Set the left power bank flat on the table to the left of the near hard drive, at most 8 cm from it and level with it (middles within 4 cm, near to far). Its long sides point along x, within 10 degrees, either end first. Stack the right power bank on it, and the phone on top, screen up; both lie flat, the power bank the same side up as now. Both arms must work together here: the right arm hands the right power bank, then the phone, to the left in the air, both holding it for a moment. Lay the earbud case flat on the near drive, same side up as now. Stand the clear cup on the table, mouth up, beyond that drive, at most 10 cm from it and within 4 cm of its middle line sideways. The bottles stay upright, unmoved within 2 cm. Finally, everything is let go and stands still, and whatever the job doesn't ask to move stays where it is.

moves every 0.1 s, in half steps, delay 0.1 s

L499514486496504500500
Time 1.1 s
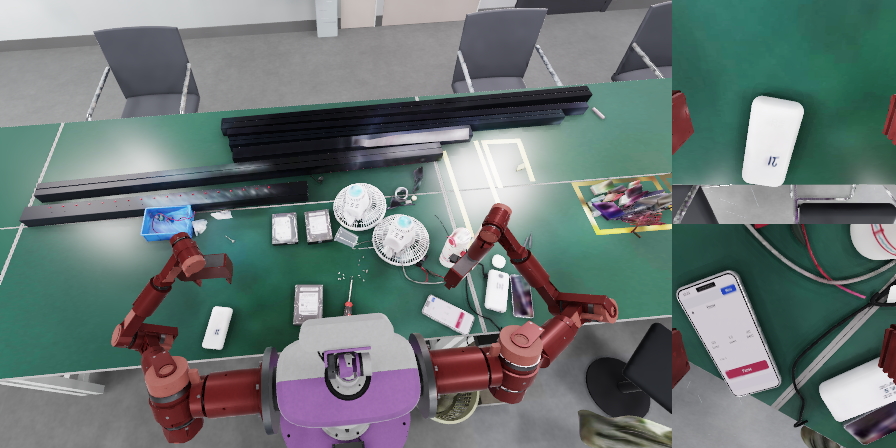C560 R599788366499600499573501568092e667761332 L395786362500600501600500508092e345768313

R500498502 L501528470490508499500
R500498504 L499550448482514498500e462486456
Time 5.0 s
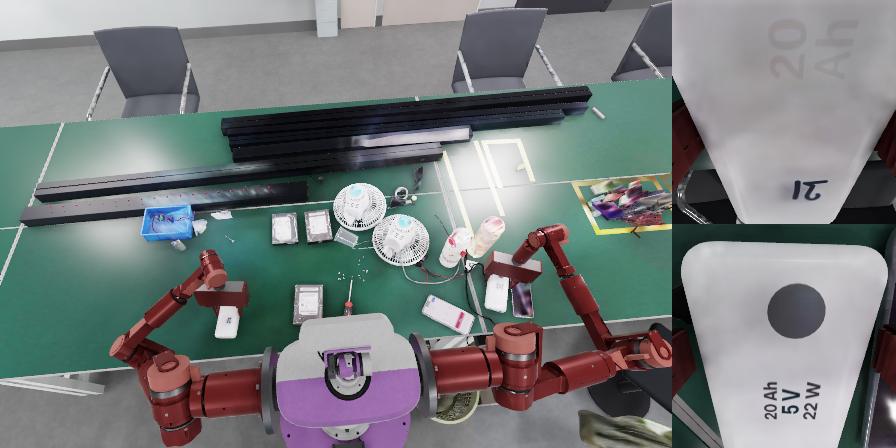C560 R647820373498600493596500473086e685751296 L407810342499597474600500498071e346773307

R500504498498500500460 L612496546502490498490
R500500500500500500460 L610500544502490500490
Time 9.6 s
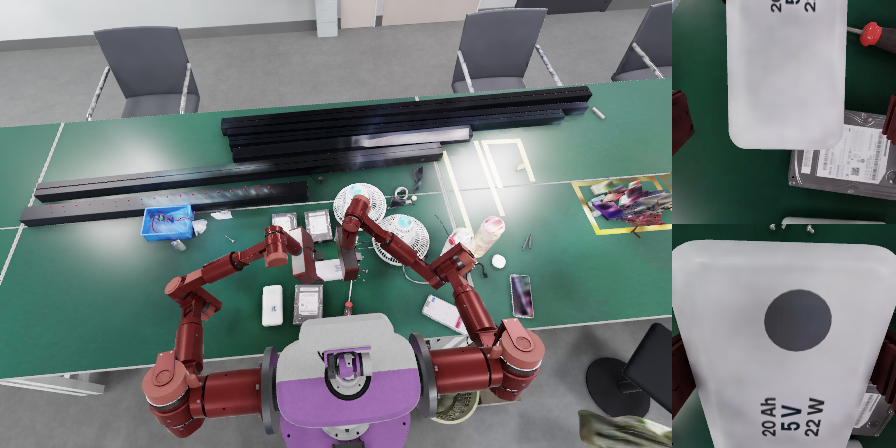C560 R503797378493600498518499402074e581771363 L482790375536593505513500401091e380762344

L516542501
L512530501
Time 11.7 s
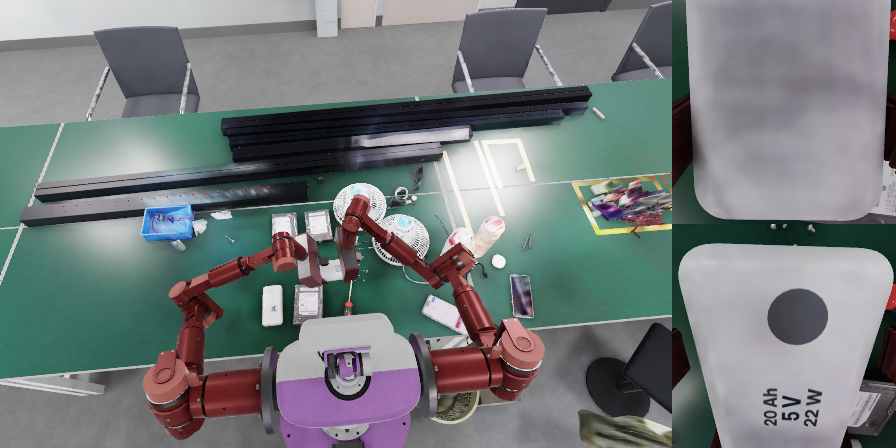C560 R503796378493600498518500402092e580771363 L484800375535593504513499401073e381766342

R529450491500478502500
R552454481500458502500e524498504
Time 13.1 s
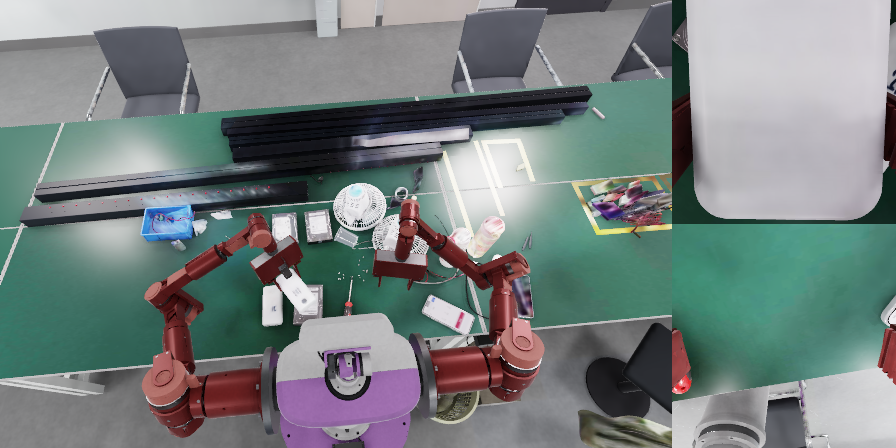C560 R548795361498598481600501493092e621771360 L452802366520593471418500442073e367759340

R568518476496446500500 L437522486500558502490
R568520476494446497500 L441526485500556500490e491506491
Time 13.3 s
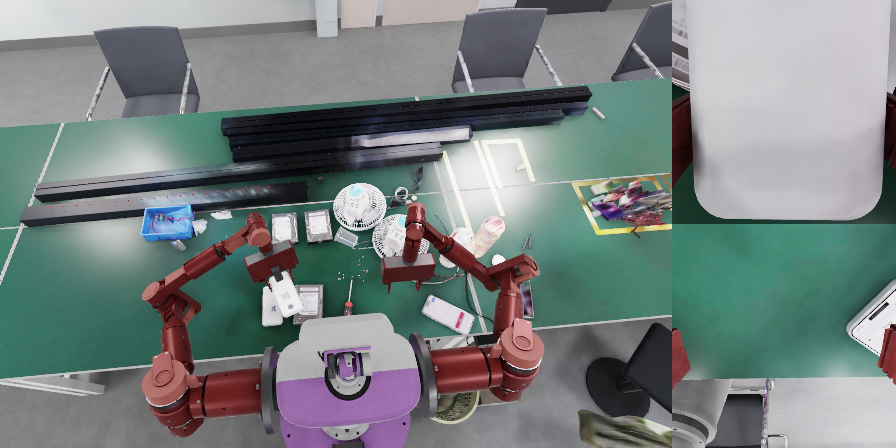C560 R555797358502598480599501515092e627771358 L445804365513594467407500463073e365758339

R570522476494444497500 L455522488500542500490e493508491
R570524478496444498500 L468516493500530500490
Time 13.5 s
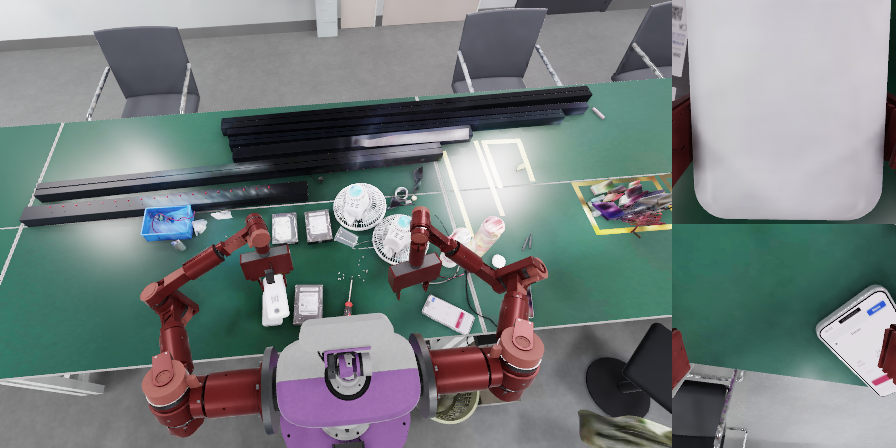C560 R563799356507597479593501536092e633770356 L439806364506594466402500482073e364758339

R570526480496446496500 L484508497500516502490
R568526482496446496500 L496502498
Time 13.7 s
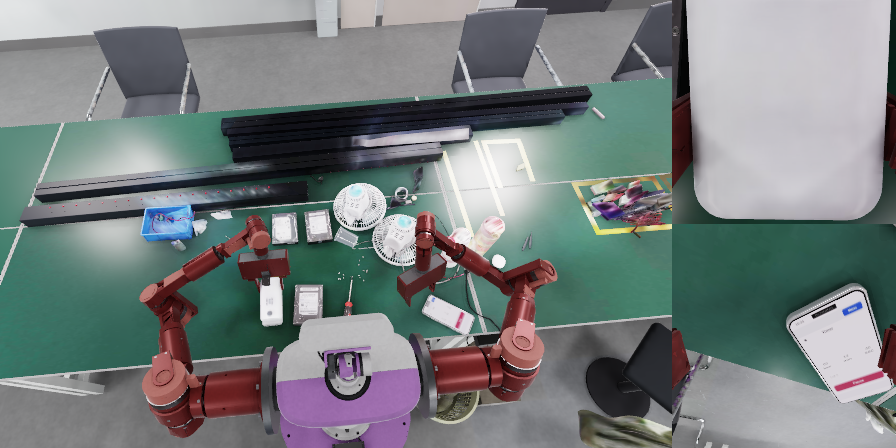C560 R570802353513597480583501556092e639769354 L436808364503594465400500491073e364758338

R566528486496446496500
R565530488498448496500
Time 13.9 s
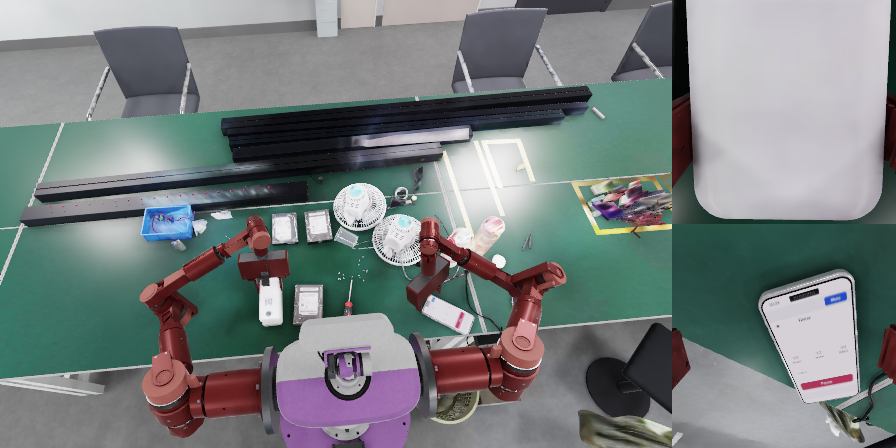C560 R578804351519596481569501573092e644767351 L436808363502594465400500492073e364758338

R551524493498462498500
R537518495498474498500e521512472
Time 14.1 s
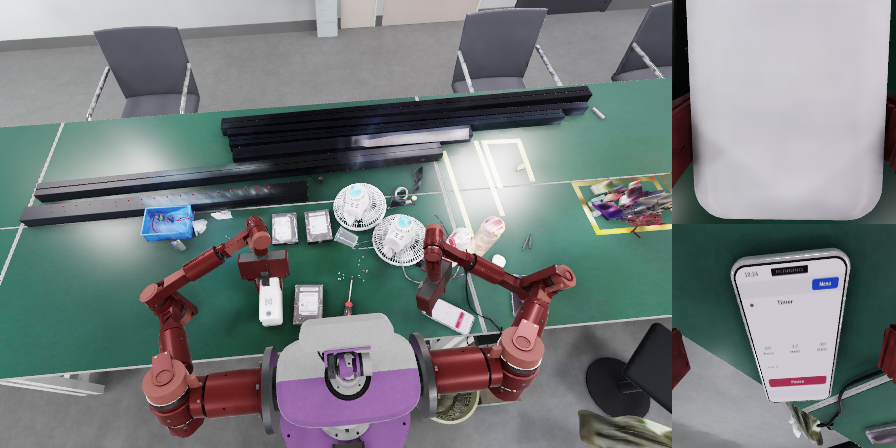C560 R584807350523596484554501584092e649766348 L436808363502594465400500492073e364758338

R518510498500486498500e506516480
R502504496
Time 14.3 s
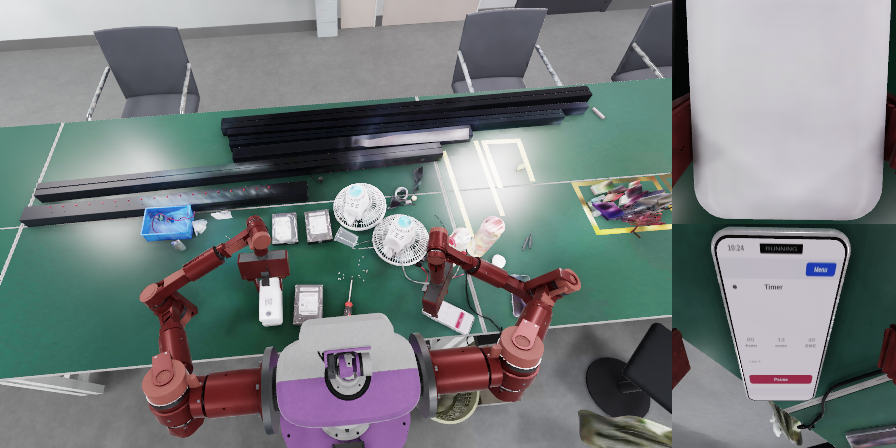C560 R587809350525596486547501588092e652767346 L436808363502594465400499492073e364758338

hold
hold
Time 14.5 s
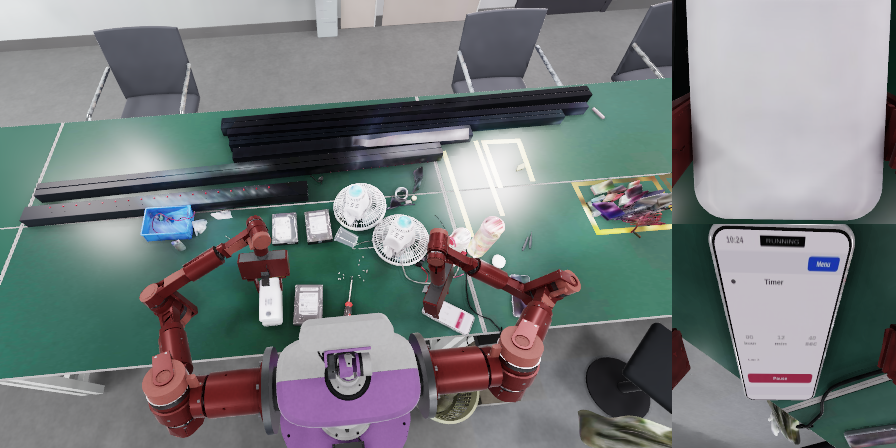C560 R588809350525596486546501589092e652768345 L436808363502594465400499492073e364758338

hold
R498520502 L500520500
R496542502 L500540500
R504548496 L500536500
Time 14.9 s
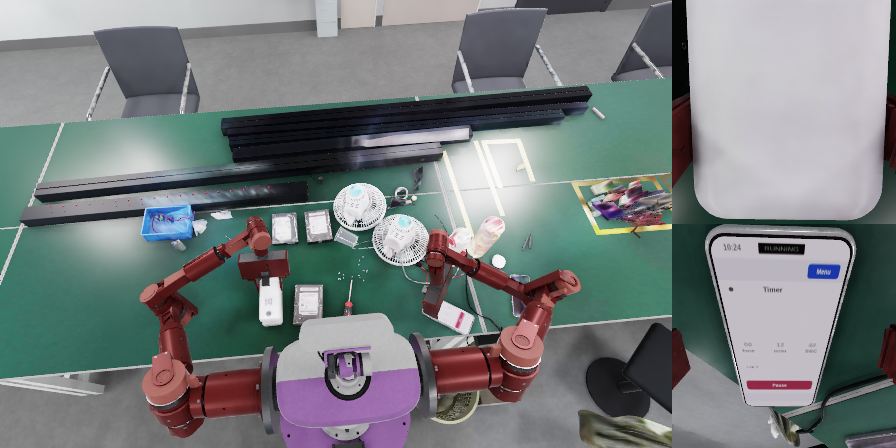C560 R587812350525596487546500589092e652768344 L436810364502594465400499492073e364759338

R511548493e512528461 L500526500
R511538495e505528464 L500514500500500498520
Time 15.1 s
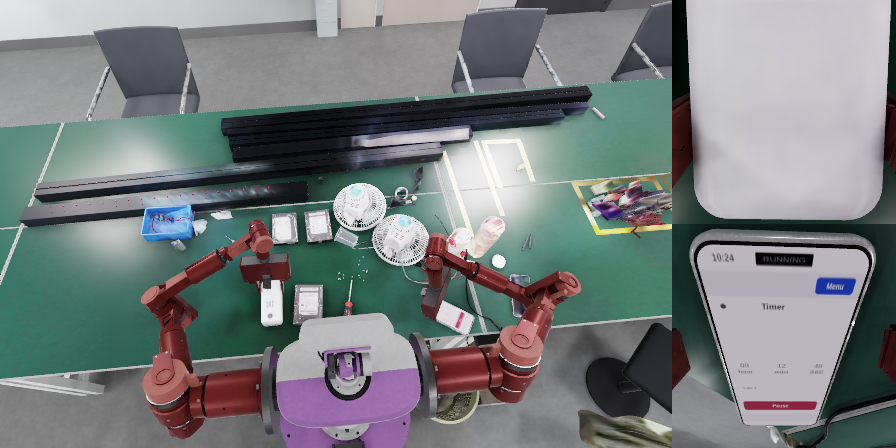C560 R588818349525596487546500589092e653770342 L436814363502594465400499492073e364761337

R507528495 L500504500500500498520
R502514496500500500460 L500500500500500500512
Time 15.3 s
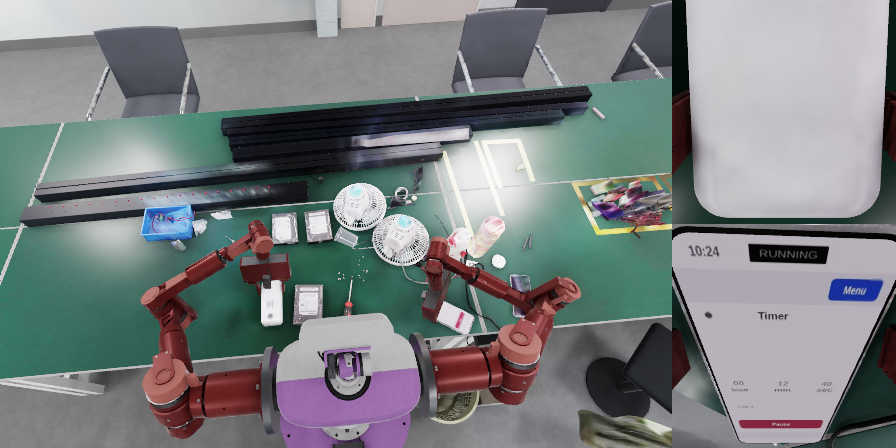C560 R589821349525596486546501589092e654772338 L436815363503594465400500492086e364761336

R502504498500500500460
R500502500500500500460
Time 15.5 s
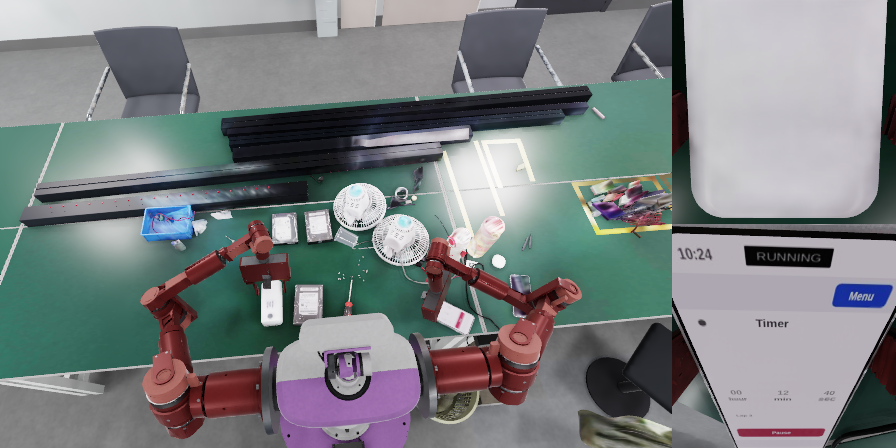C560 R589822349525596486546501589081e654773337 L436815363503594465400500492092e364761336

R500500502500500500460
R500500500500500500460
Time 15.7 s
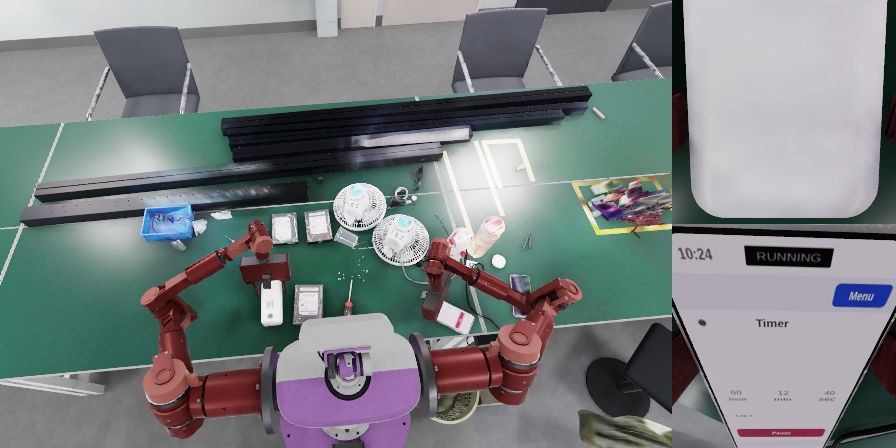C560 R589822349525596486546501589081e654773337 L436815363503594465400500492092e364761336

hold
R500476500 L499476508
R500450500 L498454518
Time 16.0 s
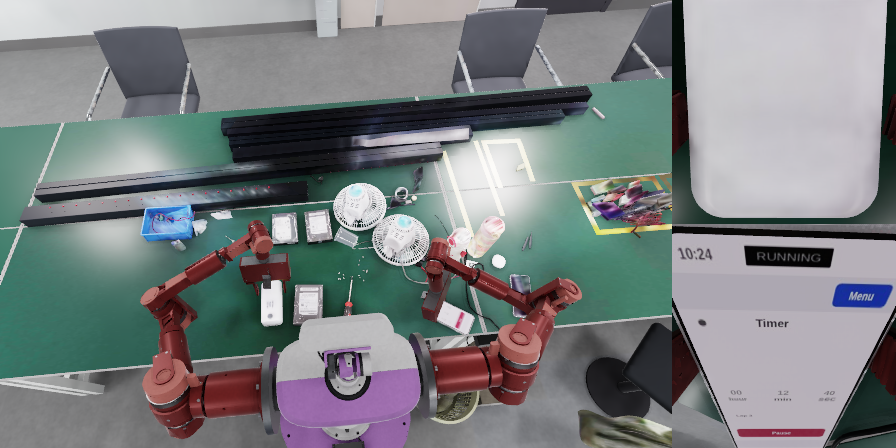C560 R589822349525596486546501589081e654773338 L436814363503594465400500492092e364760337

R486426505500514502490 L516434528502480500500
R469410507499528506490 L533422529502462500500
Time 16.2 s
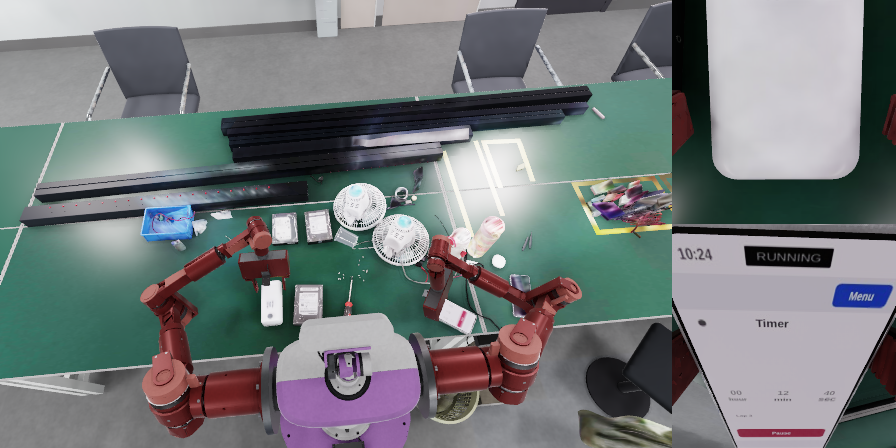C560 R589815349525596486548501588081e653772340 L436809365504594465401500489092e364758338

R451436514499542508490 L548442522500452500500
R438468516499554510490 L557466515500444500500
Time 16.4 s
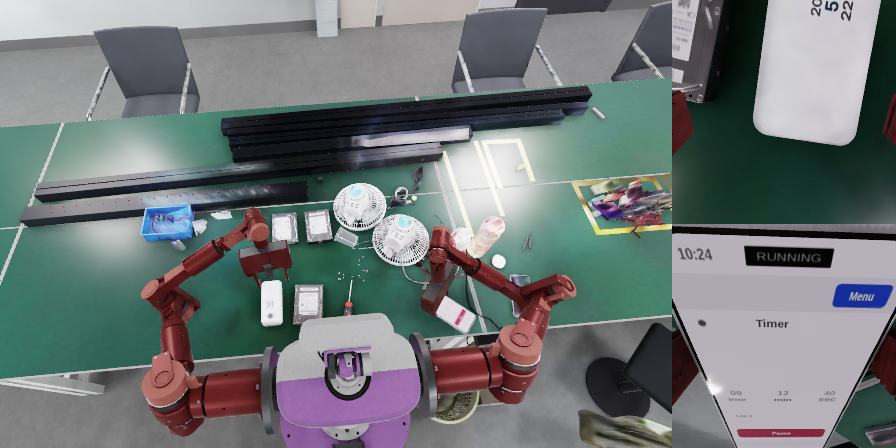C560 R584807350520596483560502580081e648772344 L440801368509594467404499472092e366756341

R432484518501558510490e470500523 L559476511500442500500
R432490518501556506490e472496526 L560480507500442498500
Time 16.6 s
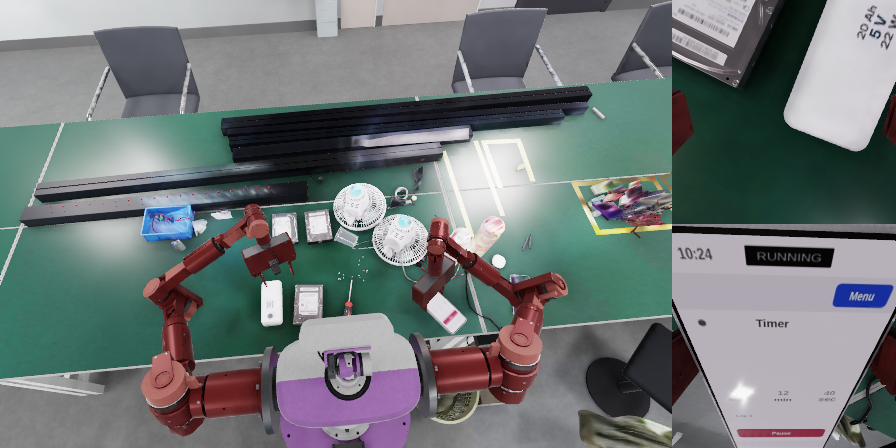C560 R578804352513597479576504565081e644773346 L446798370516594469413498451092e367756342

R430492522500556502490 L560482507500442498500
R428492524500558502490 L559482509500442500500
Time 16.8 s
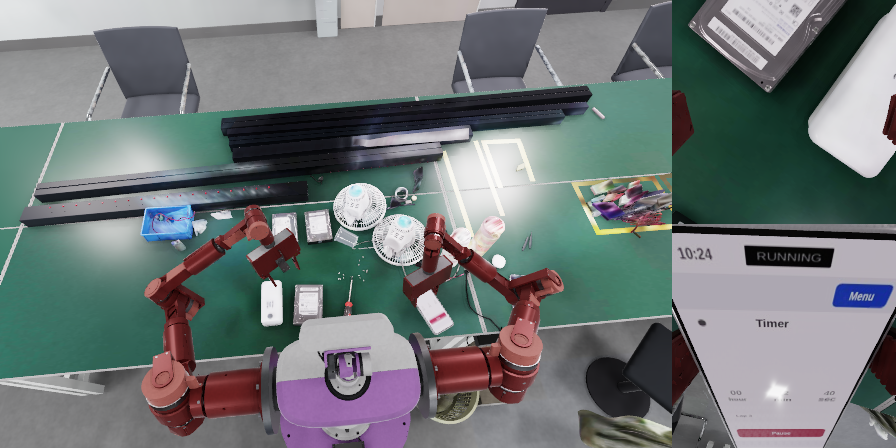C560 R570803354507597478589504546081e640773349 L453795371523594474427499432092e368756342

R426494523500556502490 L557482509500442500500
R428494524500556500490e458500524 L558482507500444500500e524516502
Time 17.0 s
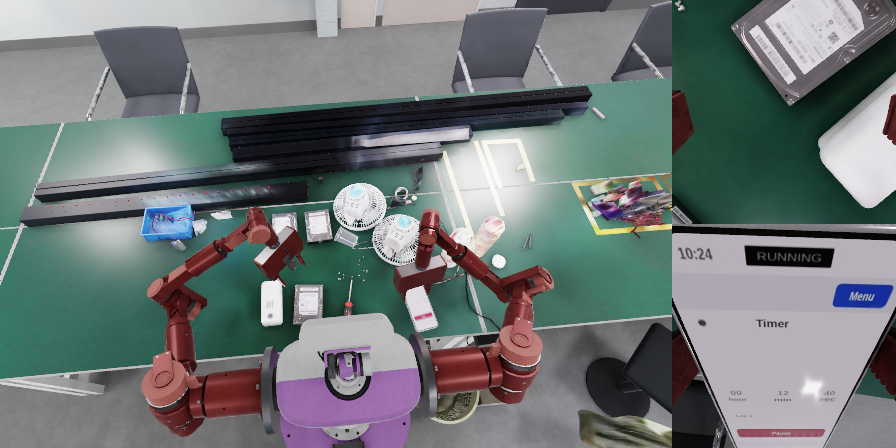C560 R563802357501597477597505525081e635775351 L460793372528594480444499417092e370757342

R425494525500556500490e457496526 L559482509502442500500e530516505
R427494525498556500490 L560482507502442500500
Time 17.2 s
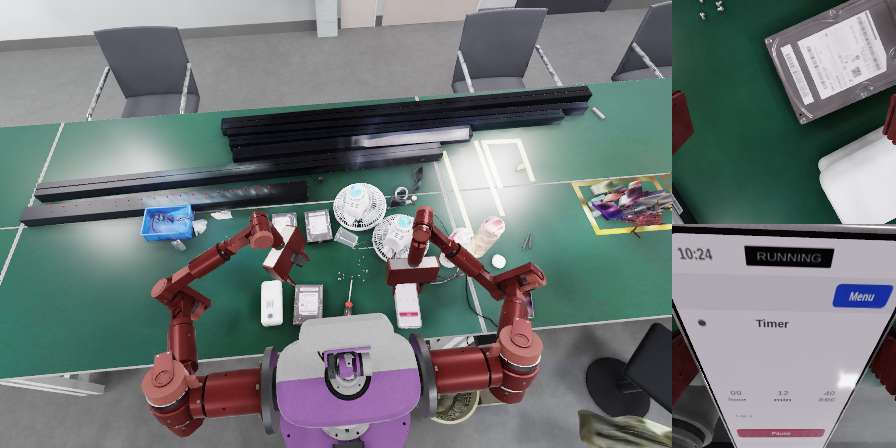C560 R555802359496597477600504503081e630775353 L466791373531594487465499406092e372759343

R425494525498556500490 L557482509500444500500
R425494525498556500490 L555482511500444498500
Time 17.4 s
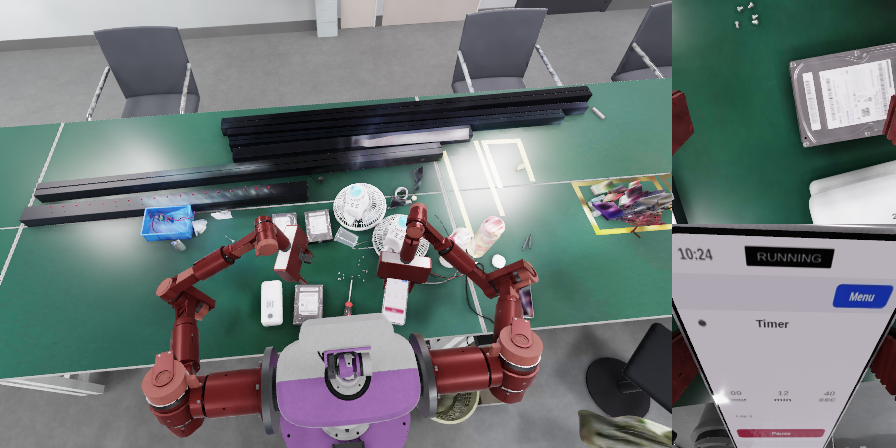C560 R547801362492597478598504480081e625776355 L473789374534594495487499401092e375760344

R425494527496556500490 L544486506502458500500
R423494527496556500490 L534488503502470500500
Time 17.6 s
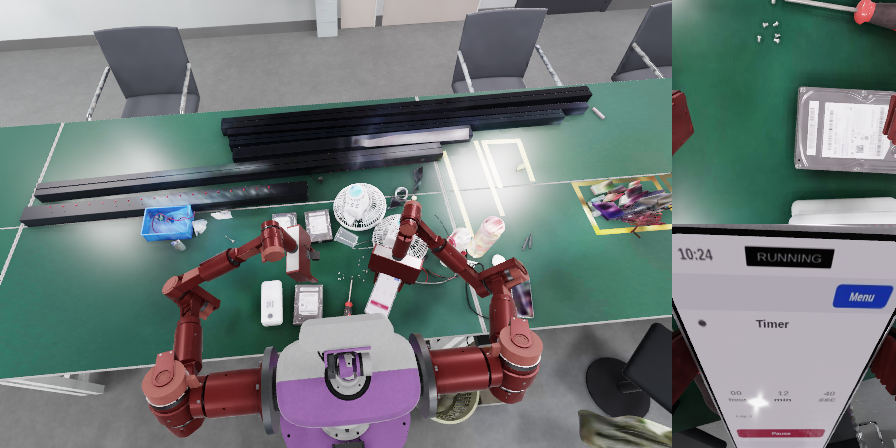C560 R539801365488597480591503459081e618777356 L478788375535594502507499400092e379760345

R425496527496556502490 L518494502500484500500
R425494525498556502490 L504498500
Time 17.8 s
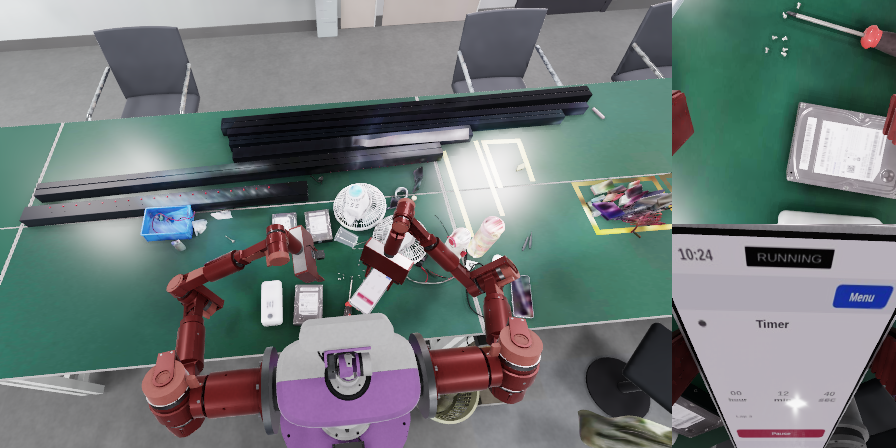C560 R531800368484597482580502440081e612778357 L482787375534594506517500401092e382760346

R425494527498556500490
R425494527496556502490
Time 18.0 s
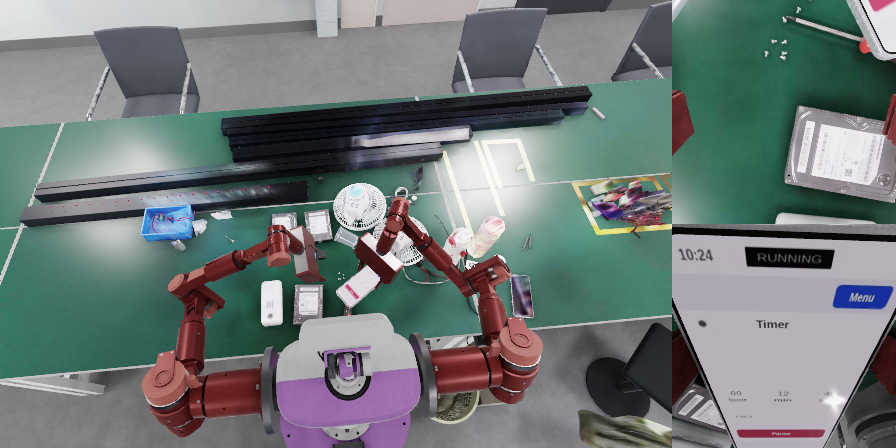C560 R523800371480597485564501423081e606779357 L482786375535594506517500402092e382760346

R425494525496554504490
R425496525498554502490
